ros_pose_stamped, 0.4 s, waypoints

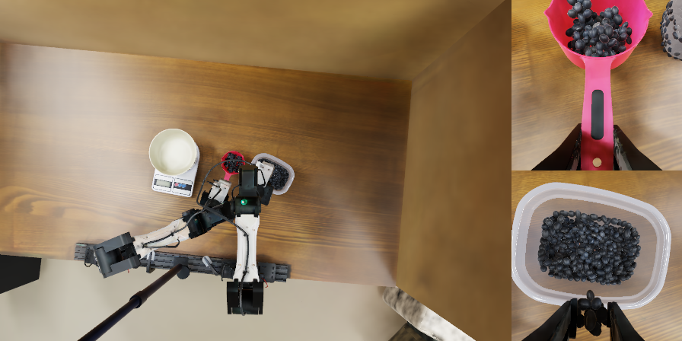R 315 -272 116, 31 -27 -91, -25 -95 19, 20. L 286 -124 39, 64 -17 -75, -28 -96 -2, 20. Camera 271 -250 1342, 7 1 -100, 10 -99 0
right_pose: {position: {x: 0.3145, y: -0.2720, z: 0.1158}, orientation: {x: 0.972, y: -0.110, z: 0.173, w: 0.117}}
right_gripper: {position: 0.0198}
left_pose: {position: {x: 0.2856, y: -0.1242, z: 0.0390}, orientation: {x: 0.926, y: -0.134, z: 0.352, w: 0.042}}
left_gripper: {position: 0.0200}

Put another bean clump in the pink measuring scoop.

right_pose: {position: {x: 0.3663, y: -0.1937, z: 0.1149}, orientation: {x: 0.975, y: -0.187, z: 0.117, w: 0.008}}
right_gripper: {position: 0.0186}
left_pose: {position: {x: 0.2858, y: -0.1242, z: 0.0391}, orientation: {x: 0.926, y: -0.133, z: 0.352, w: 0.043}}
left_gripper: {position: 0.0000}
